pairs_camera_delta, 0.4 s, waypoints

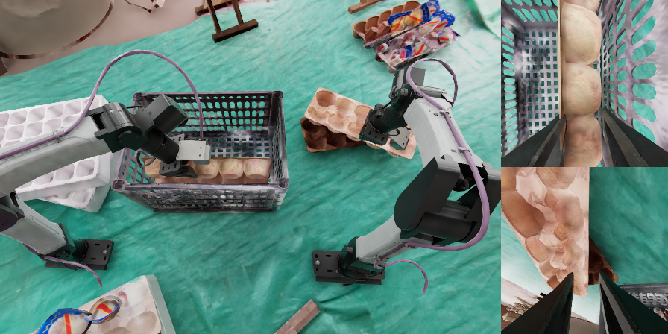R 351 -106 737, -3 12 99, -44 89 -12, 33. L -156 1 665, 44 40 80, -1 90 -44, 43. Camera 788, -2 -38 -92

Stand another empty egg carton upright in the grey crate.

R: position x=-4 y=+8 z=+32 rotation rx=+0.3 ry=-0.2 rz=-0.4 grip=-1 | L: position x=+1 y=+17 z=+20 rotation rx=-7.2 ry=+0.3 rz=-0.1 grip=-4
